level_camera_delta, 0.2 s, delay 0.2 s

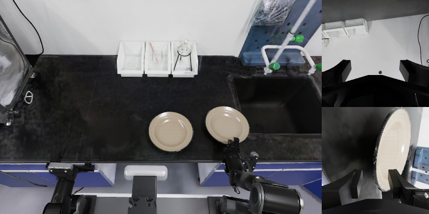R 329 857 346, 16 59 79, 11 -81 58, 44. L -328 735 282, 0 12 99, -99 -12 1, 86. Camera 927, 1 83 56, 100 -1 0

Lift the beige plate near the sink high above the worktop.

R502520538503498500499
